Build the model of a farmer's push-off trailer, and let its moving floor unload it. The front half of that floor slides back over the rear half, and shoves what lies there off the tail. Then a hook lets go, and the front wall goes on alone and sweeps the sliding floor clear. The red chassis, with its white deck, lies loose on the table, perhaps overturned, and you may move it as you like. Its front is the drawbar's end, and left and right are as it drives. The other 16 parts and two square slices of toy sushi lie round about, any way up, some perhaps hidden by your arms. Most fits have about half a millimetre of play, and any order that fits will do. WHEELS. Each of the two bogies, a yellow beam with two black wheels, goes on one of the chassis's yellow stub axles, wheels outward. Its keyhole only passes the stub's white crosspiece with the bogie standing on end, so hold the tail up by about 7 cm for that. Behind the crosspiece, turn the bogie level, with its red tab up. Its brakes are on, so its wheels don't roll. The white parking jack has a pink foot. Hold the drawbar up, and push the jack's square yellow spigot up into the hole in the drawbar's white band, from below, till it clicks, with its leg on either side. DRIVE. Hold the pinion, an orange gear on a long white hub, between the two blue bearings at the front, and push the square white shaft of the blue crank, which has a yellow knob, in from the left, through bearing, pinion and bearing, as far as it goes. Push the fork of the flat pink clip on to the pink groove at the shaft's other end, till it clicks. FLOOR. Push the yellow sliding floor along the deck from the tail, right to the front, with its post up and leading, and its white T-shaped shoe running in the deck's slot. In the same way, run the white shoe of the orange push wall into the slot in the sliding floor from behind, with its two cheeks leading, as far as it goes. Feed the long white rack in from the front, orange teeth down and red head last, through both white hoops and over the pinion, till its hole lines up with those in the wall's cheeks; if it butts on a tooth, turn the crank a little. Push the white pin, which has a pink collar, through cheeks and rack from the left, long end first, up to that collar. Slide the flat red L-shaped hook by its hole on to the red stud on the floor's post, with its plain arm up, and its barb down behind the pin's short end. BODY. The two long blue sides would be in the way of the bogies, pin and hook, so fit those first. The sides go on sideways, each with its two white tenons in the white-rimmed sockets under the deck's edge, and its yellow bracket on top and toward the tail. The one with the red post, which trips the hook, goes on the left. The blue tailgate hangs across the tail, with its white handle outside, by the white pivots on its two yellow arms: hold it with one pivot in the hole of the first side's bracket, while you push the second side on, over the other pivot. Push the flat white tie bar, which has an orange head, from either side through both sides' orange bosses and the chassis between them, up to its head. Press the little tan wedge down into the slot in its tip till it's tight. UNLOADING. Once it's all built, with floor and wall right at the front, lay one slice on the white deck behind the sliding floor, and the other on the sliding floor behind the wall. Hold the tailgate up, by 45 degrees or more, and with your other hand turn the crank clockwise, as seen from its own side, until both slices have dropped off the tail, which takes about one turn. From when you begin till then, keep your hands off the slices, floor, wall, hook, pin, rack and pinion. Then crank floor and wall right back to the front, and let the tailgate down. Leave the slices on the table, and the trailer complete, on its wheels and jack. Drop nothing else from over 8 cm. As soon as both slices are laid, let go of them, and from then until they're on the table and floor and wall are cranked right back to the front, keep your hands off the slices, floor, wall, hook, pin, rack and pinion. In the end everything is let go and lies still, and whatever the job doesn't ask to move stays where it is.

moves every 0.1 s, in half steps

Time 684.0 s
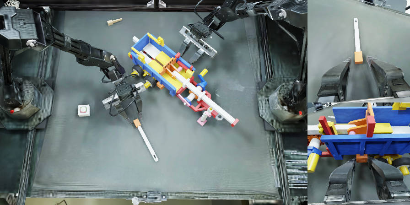C569 R524733375438543434427499569024 L485745326539554425412499453033

L504510495
L503510498
L502512499
L502512499
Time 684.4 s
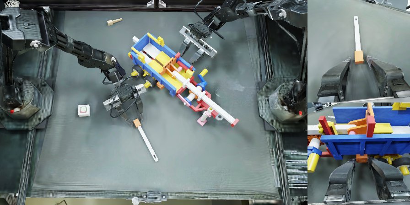C569 R524733375438543434427499569024 L485747325539554425412499453033

L502508499
hold
hold
hold
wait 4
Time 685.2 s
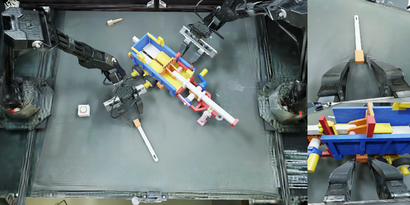C569 R524733375438543434427499569024 L485748325540554425412499452033

L499500498500500500467
L497500499501500502467
L498498501500500500480
L500498500500500500483
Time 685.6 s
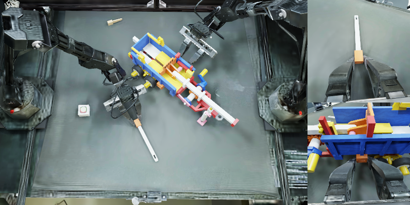C569 R524733375438543434427499569024 L486748325540554425412499452017

L498500501501500502483
L498500501501500502483
hold
hold
hold
